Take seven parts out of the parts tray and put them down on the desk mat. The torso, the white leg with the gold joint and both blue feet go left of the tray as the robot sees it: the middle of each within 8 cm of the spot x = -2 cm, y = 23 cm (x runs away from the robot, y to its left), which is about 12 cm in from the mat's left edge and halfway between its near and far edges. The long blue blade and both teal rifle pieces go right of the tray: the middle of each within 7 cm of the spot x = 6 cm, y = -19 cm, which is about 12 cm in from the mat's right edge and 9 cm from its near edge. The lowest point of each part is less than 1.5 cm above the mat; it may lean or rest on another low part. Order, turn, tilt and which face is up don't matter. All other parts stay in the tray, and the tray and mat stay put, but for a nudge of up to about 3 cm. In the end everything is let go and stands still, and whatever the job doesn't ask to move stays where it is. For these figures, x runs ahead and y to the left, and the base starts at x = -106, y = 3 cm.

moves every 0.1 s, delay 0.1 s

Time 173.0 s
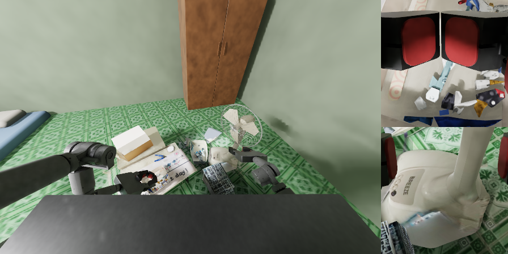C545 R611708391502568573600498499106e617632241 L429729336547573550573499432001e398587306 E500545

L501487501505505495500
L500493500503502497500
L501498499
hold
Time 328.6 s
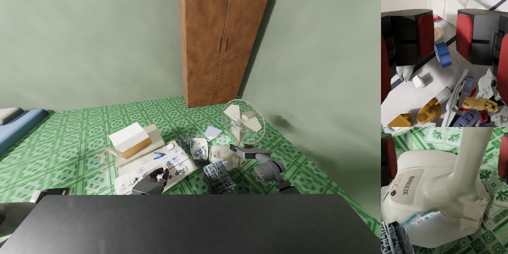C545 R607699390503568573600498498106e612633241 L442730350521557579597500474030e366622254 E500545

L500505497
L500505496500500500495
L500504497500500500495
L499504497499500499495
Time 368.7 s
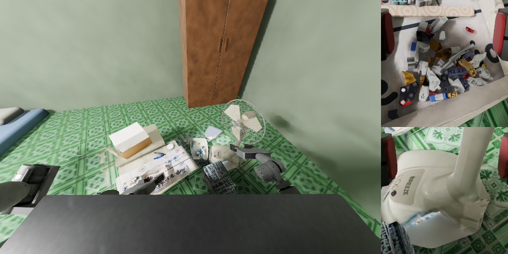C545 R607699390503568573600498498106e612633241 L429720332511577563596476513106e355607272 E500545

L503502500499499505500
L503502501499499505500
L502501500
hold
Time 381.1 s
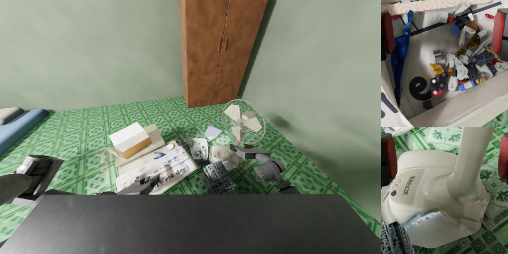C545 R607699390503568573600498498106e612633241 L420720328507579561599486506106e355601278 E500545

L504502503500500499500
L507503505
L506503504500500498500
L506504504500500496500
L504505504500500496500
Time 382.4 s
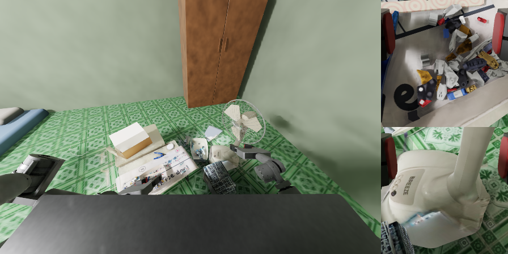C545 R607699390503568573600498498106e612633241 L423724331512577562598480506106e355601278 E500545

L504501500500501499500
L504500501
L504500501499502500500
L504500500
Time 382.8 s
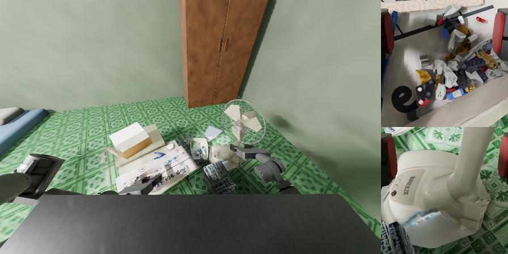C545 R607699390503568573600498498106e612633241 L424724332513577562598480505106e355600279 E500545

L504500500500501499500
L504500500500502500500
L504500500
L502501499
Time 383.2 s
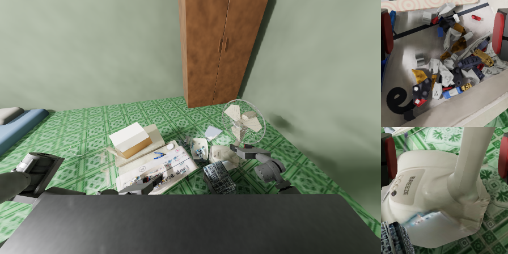C545 R607699390503568573600498498106e612633241 L426723332515578561598480502106e354599280 E500545

L503501499500502500500
L504500500
L504500501500502499500
L504500500500503499500e501495506
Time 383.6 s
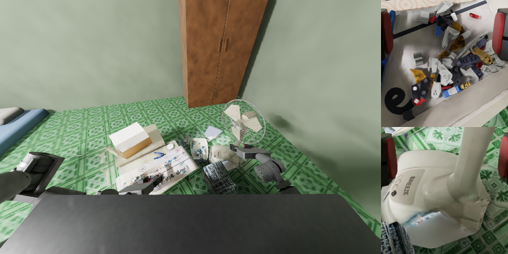C545 R607699390503568573600498498106e612633241 L427723332516577561598480500106e355599280 E500545

L503500500e503497507
L502500501
L502500500
hold
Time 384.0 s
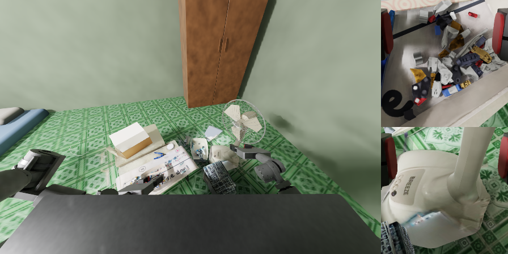C545 R607699390503568573600498498106e612633241 L428723333518577561598479498106e355598282 E500545

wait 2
L501499500
hold
L502499501
L503500501500501500500
L503500501
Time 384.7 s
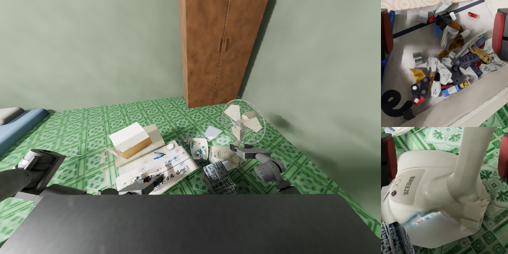C545 R607699390503568573600498498106e612633241 L428723332518577561598479498106e355598282 E500545

L504500501500502500500
L503500501
L503500501
L502500501500501500500
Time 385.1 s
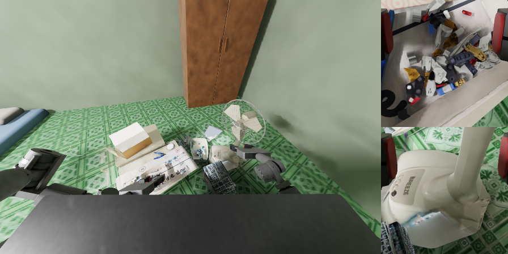C545 R607699390503568573600498498106e612633241 L430723332519578560598479496106e355597283 E500545

L503500500500502500500
L503500500500503500500
hold
hold
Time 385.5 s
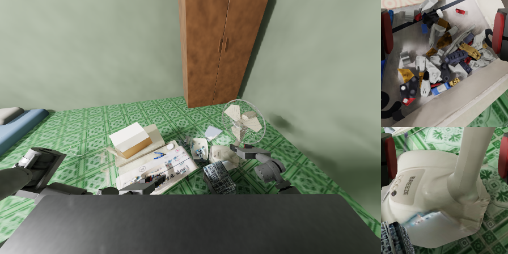C545 R607699390503568573600498498106e612633241 L432723332521578559597479493106e355597283 E500545

hold
hold
L503500501500501500500
L505500501500503500500
L505500501500504500500
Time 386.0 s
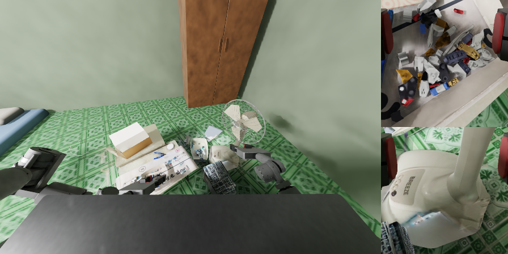C545 R607699390503568573600498498106e612633241 L432723333522578559597479491106e355596284 E500545

L505500501500503500500
L504500501500503500500
L503500500
L502496500
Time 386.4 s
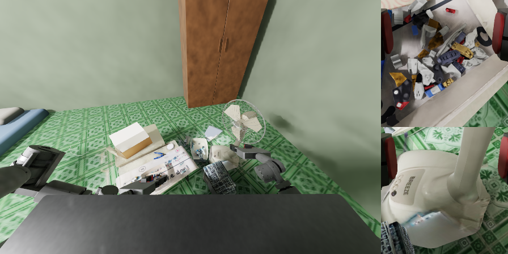C545 R607699390503568573600498498106e612633241 L434723333525578558597479487106e355595285 E500545

L500492500
L498488500501501503500
L496487500501501505500
L496487500500500505500
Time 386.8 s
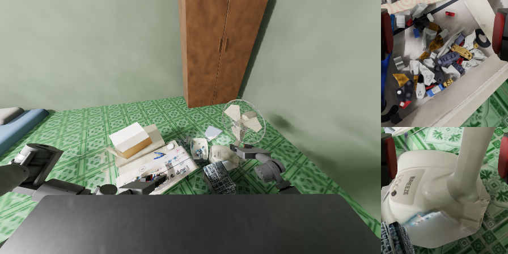C545 R607699390503568573600498498106e612633241 L433720333523578558597481487106e355593286 E500545

L497491500500499504500
L493497502500499503500
L490500503500499504500
L489501503500499504500e506496507
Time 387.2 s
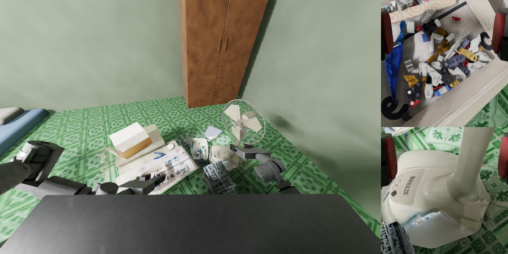C545 R607699390503568573600498498106e612633241 L431717333518579558598487488106e356592288 E500545

L490501503500500503500e505495507
L492499503500500503500
L492500502500499503500
L493500502
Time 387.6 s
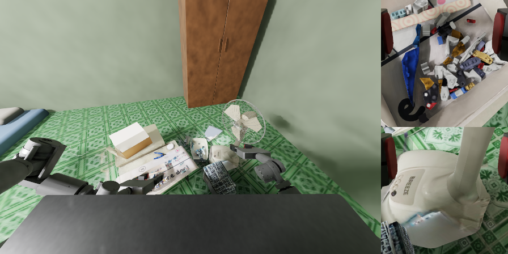C545 R607699390503568573600498498106e612633241 L427717334514580558599491489106e358591290 E500545

L494500502499499502500
L494500502
L493501501500500502500
L496500501
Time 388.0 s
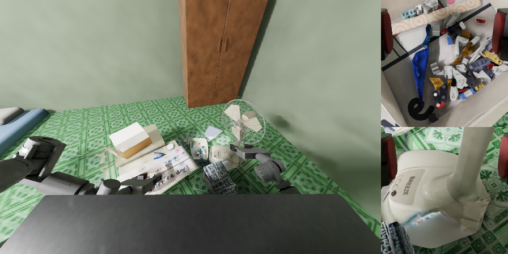C545 R607699390503568573600498498106e612633241 L424717334511581558599493490106e358590291 E500545

L497500501
L497500501500500502500e505499504
L497500501e506499505
L497500501
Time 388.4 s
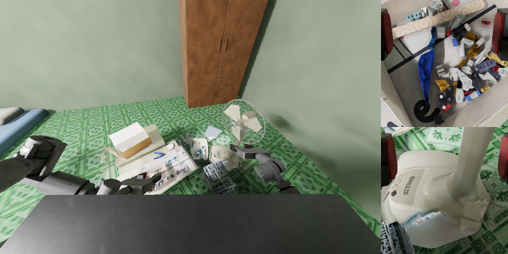C545 R607699390503568573600498498106e612633241 L423717335510581558599496490106e359590292 E500545

L496501501500499501500
L496501501
L497500501500500501500
L497500501500500502500
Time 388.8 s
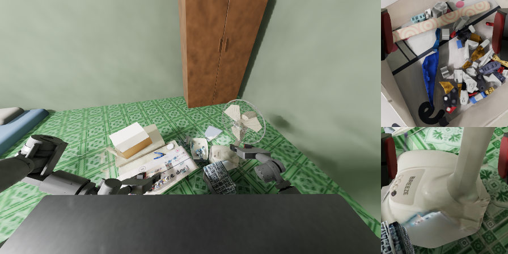C545 R607699390503568573600498498106e612633241 L422717336508581558599497490106e360589292 E500545

L496501500
L496500501
L496500501500500501500
L497500501
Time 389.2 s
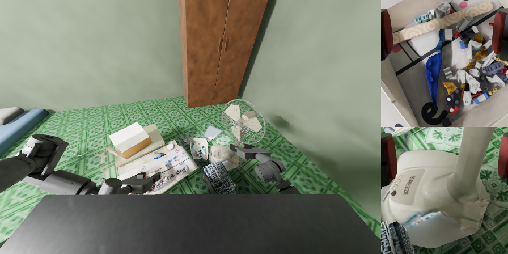C545 R607699390503568573600498498106e612633241 L421717336507581558600498491106e360589293 E500545

hold
hold
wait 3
L500502501500500501495
L500503502500501502495
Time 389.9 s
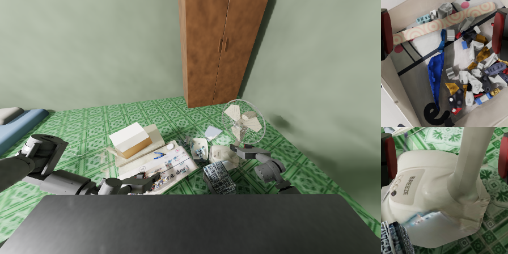C545 R607699390503568573600498498106e612633241 L420717336506581558600499491099e360589293 E500545

L498503503501501502495
L500503503501501501495
L500503503501502501495
L500503503501502501495
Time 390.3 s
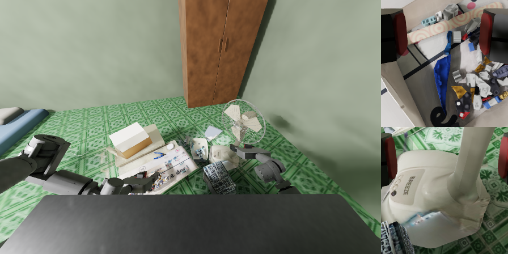C545 R607699390503568573600498498106e612633241 L419718338505581559599502490080e361590293 E500545

L500503502501501501495
L499503502501501501495
L499503502501502501495
L500503503501502501495
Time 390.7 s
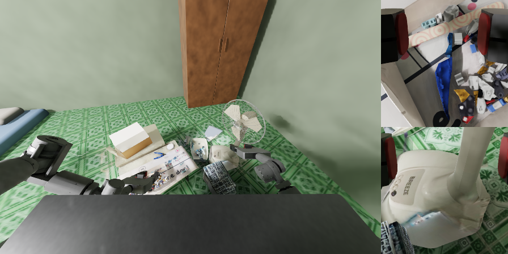C545 R607699390503568573600498498106e612633241 L418719339505580560599503487058e362591293 E500545

L500506502501501500495
L501509500500500500495
L501509500
L500509499500500500495
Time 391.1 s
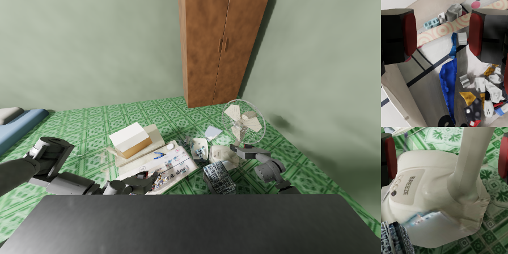C545 R607699390503568573600498498106e612633241 L418722339505579561599505486066e362592292 E500545

L500510500500500500495
L501510500500500500495
L501510500500500500495
L501509499500500500495
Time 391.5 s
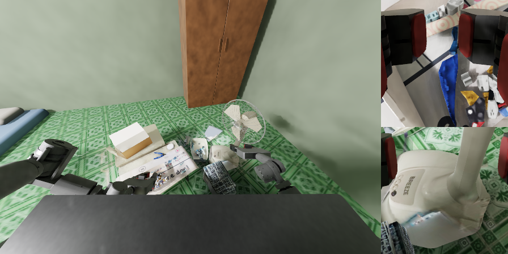C545 R607699390503568573600498498106e612633241 L418726339505580560599505486047e363595291 E500545

L500509500500500500495
L501510500500500499496
L500510500500500499495
L500510499500500500508
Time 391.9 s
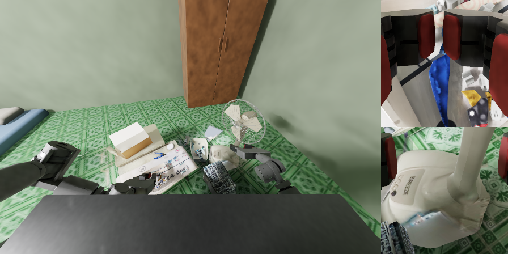C545 R607699390503568573600498498106e612633241 L418729340505579561599504486021e364597290 E500545

L501508498
L501508498
L499508498500500500505
L499508497500500500495
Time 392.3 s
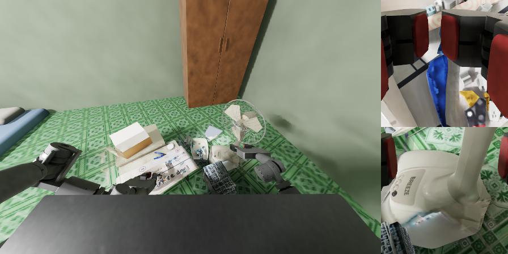C545 R607699390503568573600498498106e612633241 L419730341506578562599504486023e365598290 E500545

L499509497499500500495
L500508497499500500495
L500507497499499500495
L500500500500500500495 B500500500
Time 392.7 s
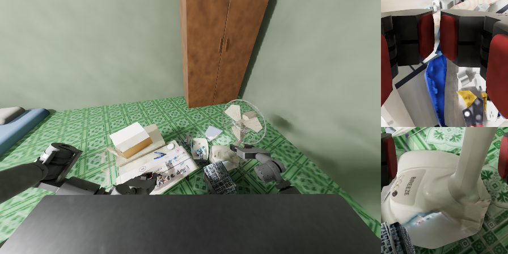C545 R607699390503568573600498498106e612633241 L420730341506578562599504485015e365598290 E500545

L500500500500500500495
L499499501500500500495
hold
hold
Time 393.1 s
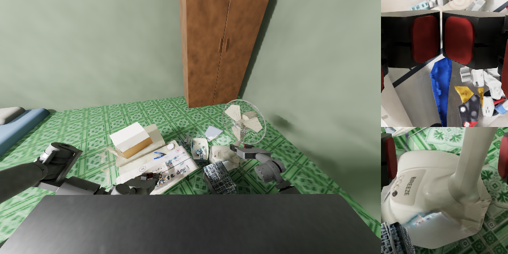C545 R607699390503568573600498498106e612633241 L421730341507578562599504485002e365598290 E500545

hold
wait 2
L500494501
L500488500
L500487499500499500505
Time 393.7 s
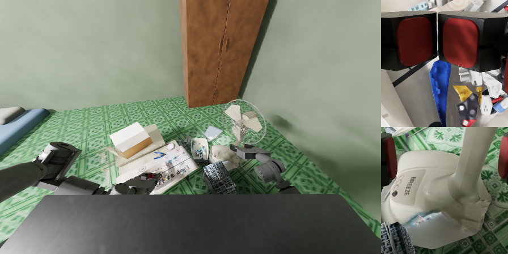C545 R607699390503568573600498498106e612633241 L421728340507578562599503484001e365597291 E500545

L500487499499499501505
L501491498499499501505
L501491498
L500488498
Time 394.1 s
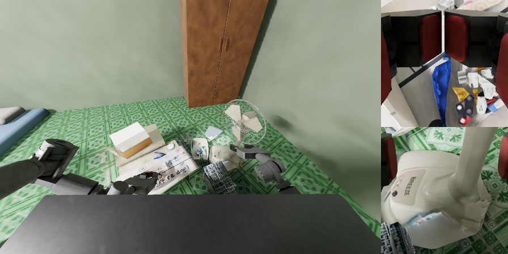C545 R607699390503568573600498498106e612633241 L421723340505579561599504486002e364595292 E500545

L500490499
L499496500
hold
hold
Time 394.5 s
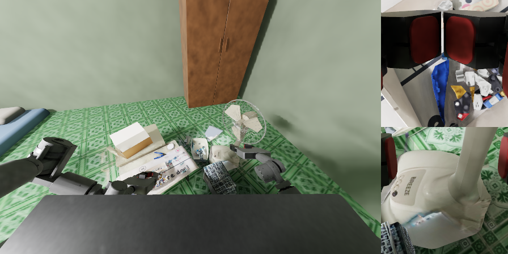C545 R607699390503568573600498498106e612633241 L421720339505579561599504486002e364593293 E500545

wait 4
L500503501500501500506
L499505503500502500506
L499507502500502500514
L500509500500501500514
L500509501500500500505
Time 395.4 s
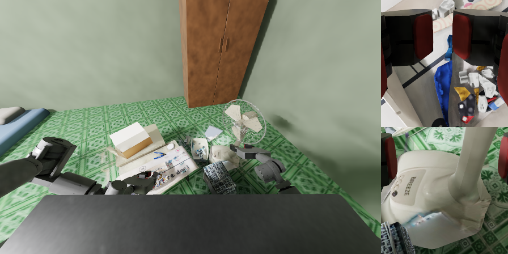C545 R607699390503568573600498498106e612633241 L421722340506579561599505484021e363593292 E500545

L500510500499500500505
L501510500500500499506
L501510500500500500514
L500509499500500500509
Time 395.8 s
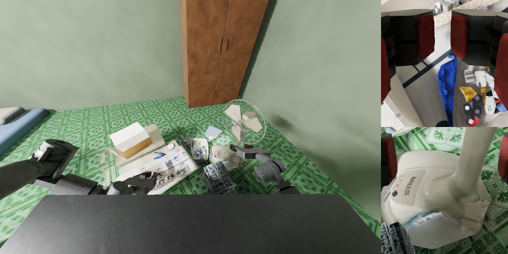C545 R607699390503568573600498498106e612633241 L419727340506579561599505484028e364595291 E500545

L500509499
L501509500
L500509500500500500513
L500506500
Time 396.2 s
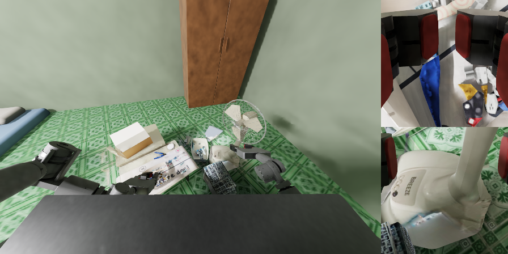C545 R607699390503568573600498498106e612633241 L420729341506578562599505484025e365597291 E500545

L500505499
L500500500500500500505 B500500500
L500500500500500500500 B500500500
L498498503501500501507
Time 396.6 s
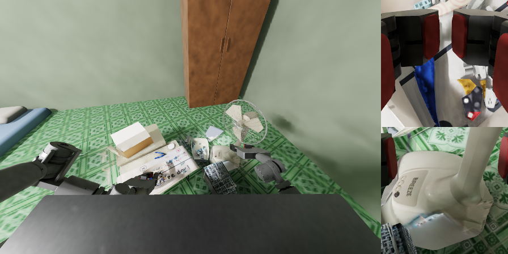C545 R607699390503568573600498498106e612633241 L421729341507578562598505482026e365597291 E500545

L499495501
L500495501
hold
hold
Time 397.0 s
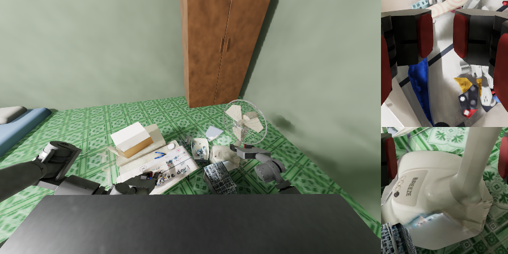C545 R607699390503568573600498498106e612633241 L421728341507578562598505482028e365597291 E500545

L500500500500500500505
L500500500500500500524
hold
hold
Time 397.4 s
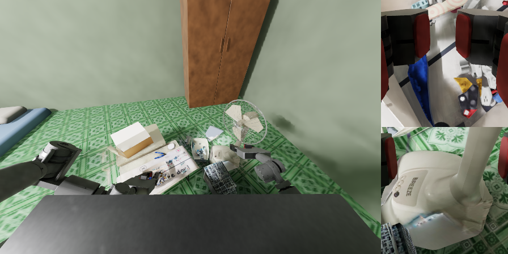C545 R607699390503568573600498498106e612633241 L422728341507578562598505482024e365597291 E500545

L500500500500500500514
L500500500500500500510
hold
L500500500500500500505
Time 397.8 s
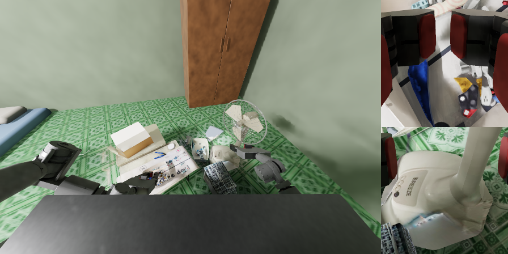C545 R607699390503568573600498498106e612633241 L422728341507578562598505482020e365597291 E500545

L500500500500500500515
hold
hold
L500500500500500500513
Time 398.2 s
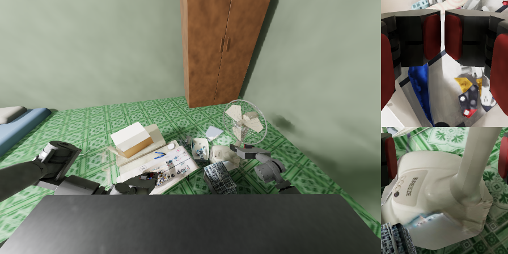C545 R607699390503568573600498498106e612633241 L421728341507578562598505482024e365597291 E500545

L500500500500500500505
hold
L500500500500500500510
L500500500500500500511
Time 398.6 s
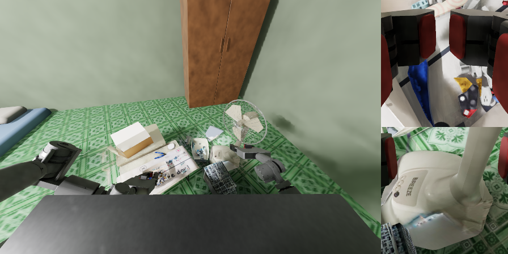C545 R607699390503568573600498498106e612633241 L422728341507578562598505482030e365597291 E500545

hold
hold
L500500500500500500513
hold
